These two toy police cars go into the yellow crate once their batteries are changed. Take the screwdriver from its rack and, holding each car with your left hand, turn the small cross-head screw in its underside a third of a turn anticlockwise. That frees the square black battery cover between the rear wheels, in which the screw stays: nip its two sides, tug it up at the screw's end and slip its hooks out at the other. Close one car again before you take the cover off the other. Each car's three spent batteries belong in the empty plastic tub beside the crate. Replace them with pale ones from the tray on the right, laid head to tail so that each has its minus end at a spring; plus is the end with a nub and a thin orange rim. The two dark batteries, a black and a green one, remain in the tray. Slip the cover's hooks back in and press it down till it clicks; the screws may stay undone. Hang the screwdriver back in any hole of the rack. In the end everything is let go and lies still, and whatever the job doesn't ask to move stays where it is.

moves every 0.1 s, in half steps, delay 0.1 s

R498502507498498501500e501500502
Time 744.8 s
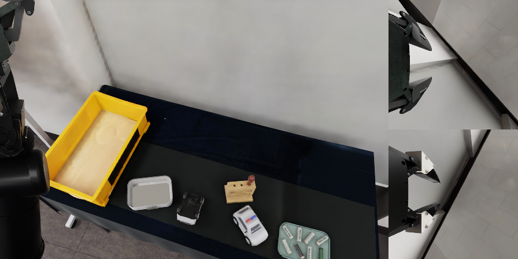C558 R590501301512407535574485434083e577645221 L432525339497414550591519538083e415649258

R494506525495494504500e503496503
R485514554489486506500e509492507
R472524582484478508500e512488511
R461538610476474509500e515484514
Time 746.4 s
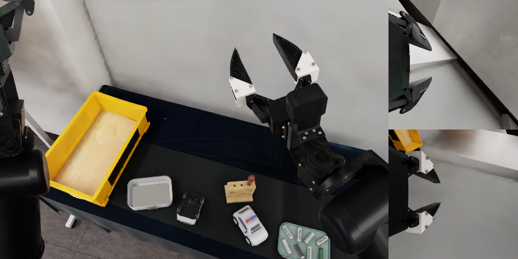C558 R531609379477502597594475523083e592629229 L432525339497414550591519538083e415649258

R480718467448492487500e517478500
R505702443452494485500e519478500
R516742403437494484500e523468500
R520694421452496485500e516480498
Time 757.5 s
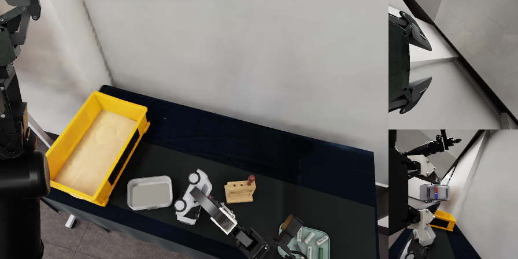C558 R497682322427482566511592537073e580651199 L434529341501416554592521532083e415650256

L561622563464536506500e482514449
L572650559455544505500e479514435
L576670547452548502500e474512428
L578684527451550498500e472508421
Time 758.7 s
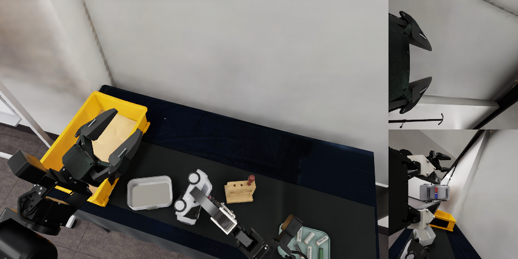C558 R497682322427482566511592537073e580651199 L468621337566472570565476428083e399648211

L481574430469518473500e479464440
L479558440474514473500e482466449
L479546452477510478500e486472460
L481532464484506485500e489478470
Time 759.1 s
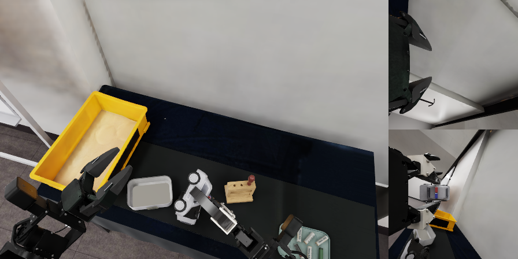C558 R497682322427482566511592537073e580651199 L465635323570472566548449429083e396642200

L488518479490502491500e494486483
L495508493e497494492
hold
hold
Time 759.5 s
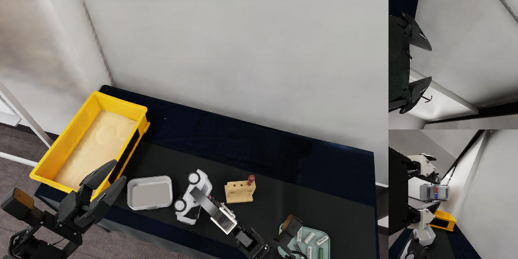C558 R497682322427482566511592537073e580651199 L463638320569472567543442431083e394639197

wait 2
L504510499497502499500e499502504
L516534498490508491500e503510514
L533568499483516481500e508520529
L551600495474520475500e515530541
L563620486469524473500e519532548
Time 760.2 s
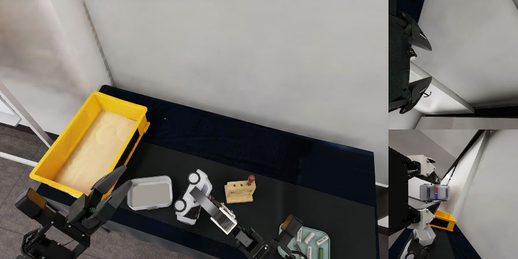C558 R497682322427482566511592537073e580651199 L467647319571471564532432434083e395642200

L570630477466526470500e521534554
L568630471467526472500e521532560
L563624467468526475500e521528560
L550612467471522478500e519522555
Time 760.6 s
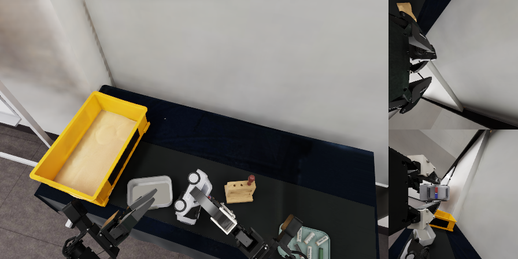C558 R497682322427482566511592537073e580651199 L481671314576468557504415448083e399648211

L537594472476516485500e517518547
L525572476482512492500e513512536
L512544485490508495500e508506523
L504520494495504498500e503502509
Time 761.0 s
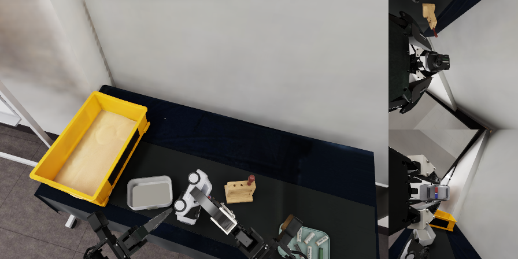C558 R497682322427482566511592537073e580651199 L487687309578469554490408461083e402651219

L502504499
hold
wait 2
L510496505
L519494510499498498500
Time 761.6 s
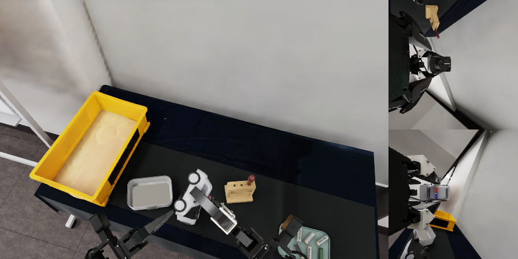C558 R497682322427482566511592537073e580651199 L488689309579469554489408463083e403652220

L518492508
L517494507
L516494509
L517492511
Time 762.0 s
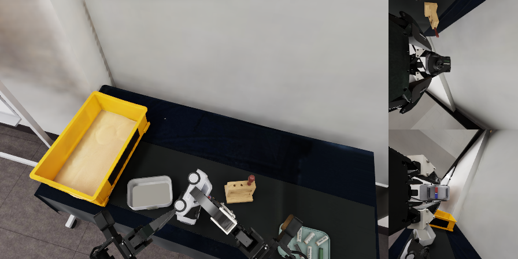C558 R497682322427482566511592537073e580651199 L491688311578469554488408463083e405652221

L514492510
L513492508
L515494505
L513494506
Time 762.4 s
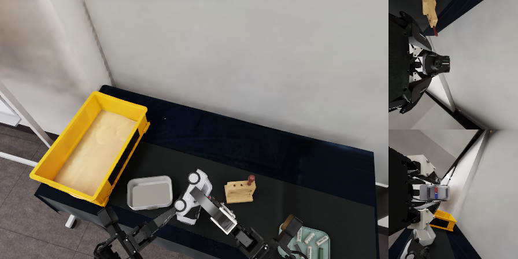C558 R497682322427482566511592537073e580651199 L493687313578469554489408463083e406653222

L511496507
L510496505
L510496505
L510498503
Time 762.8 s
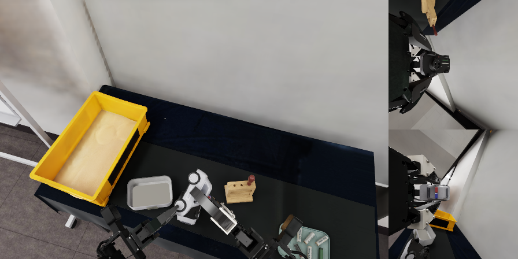C558 R497682322427482566511592537073e580651199 L495686314578468554488408463083e407654223

L508496504
L508496504
L508496506
L510496505
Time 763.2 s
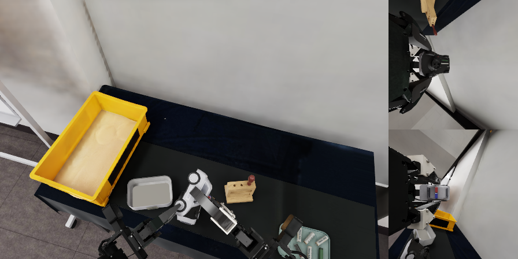C558 R497682322427482566511592537073e580651199 L496685315578469554489408463083e408654223

L510496505
L510498503
L508498504
L508498504
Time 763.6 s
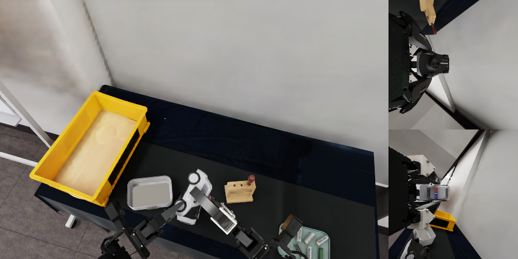C558 R497682322427482566511592537073e580651199 L498685316578468554488408463083e408654224

L505498502500500500460
L504500501500500500460
L502500499500500500460
L502500499500500500460
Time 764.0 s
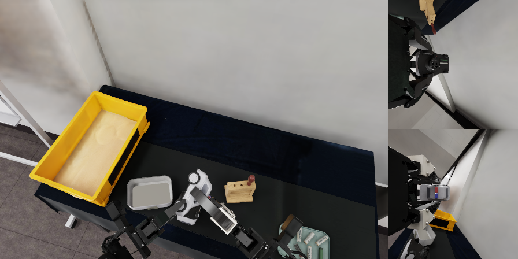C558 R497682322427482566511592537073e580651199 L498684316578468554488408463076e409654224

L502500499500500500460
L502500499500500500460
hold
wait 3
R500500500500500500514
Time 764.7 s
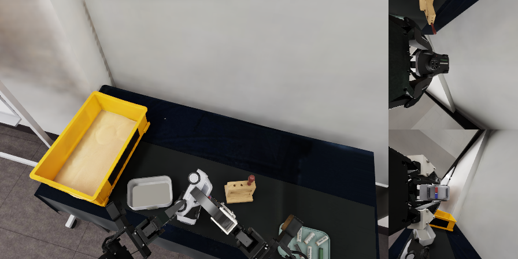C558 R497682322427482566511592537073e580651199 L498684316578468555488408463076e409654224

R500500500500500500512
R500500500500500500510
R500502500500500500506
hold
